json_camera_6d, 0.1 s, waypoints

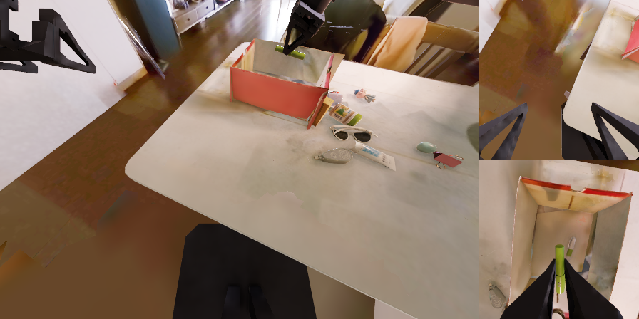R 132 -307 393, -33 39 86, 25 -84 48, 14. L -309 -160 242, -1 -1 100, 100 0 1, 99. Base. Camera 328, 1 -50 -87
{"right": {"position": [0.132, -0.307, 0.393], "rotation": [-0.911, -0.372, -0.180, 0.248, -0.841, 0.480], "gripper": 0.014}, "left": {"position": [-0.309, -0.160, 0.242], "rotation": [-0.004, -1.000, -0.014, 1.000, -0.004, 0.010], "gripper": 0.099}, "base": [0.000, 0.000, 0.000]}

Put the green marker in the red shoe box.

{"right": {"position": [0.122, -0.297, 0.410], "rotation": [-0.911, -0.372, -0.180, 0.248, -0.841, 0.480], "gripper": 0.000}, "left": {"position": [-0.309, -0.160, 0.242], "rotation": [-0.004, -1.000, -0.018, 1.000, -0.004, 0.010], "gripper": 0.099}, "base": [0.000, 0.000, 0.002]}
